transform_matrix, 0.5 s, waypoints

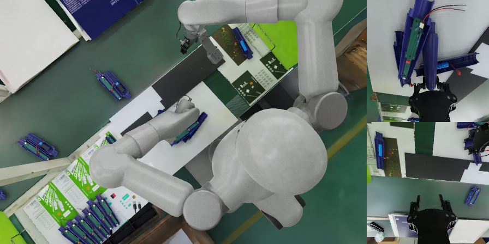R 460 -126 215, 0 0 -100, -13 99 0, 56. L 281 41 32, 5 -12 -99, 92 38 0, 30. Camera 187 141 1274, 5 -4 -100, -64 -77 0
right matrix: -0.991 -0.131 0.004 0.460 -0.131 0.991 -0.001 -0.126 -0.003 -0.002 -1.000 0.215; gripper: 0.056
left matrix: -0.378 0.925 0.050 0.281 0.916 0.381 -0.123 0.041 -0.133 0.000 -0.991 0.032; gripper: 0.030

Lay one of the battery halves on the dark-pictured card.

right matrix: -0.991 -0.131 0.004 0.460 -0.131 0.991 -0.002 -0.126 -0.004 -0.002 -1.000 0.215
left matrix: -0.379 0.924 0.047 0.280 0.916 0.382 -0.120 0.042 -0.128 -0.002 -0.992 0.085; gripper: 0.000
